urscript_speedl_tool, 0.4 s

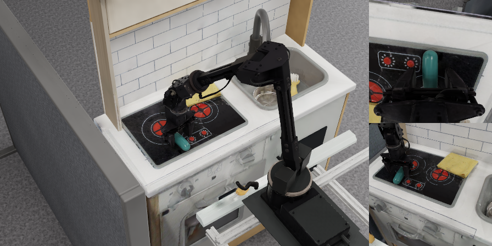R -17 1013 899, 0 100 2, -76 1 -65, 43. Camera 1108, 0 73 68, 100 0 0

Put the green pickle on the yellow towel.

speedl(in_tool([0.000, 0.000, 0.011, -0.02, 0.00, 0.01]), a=5)
rq_move(191)
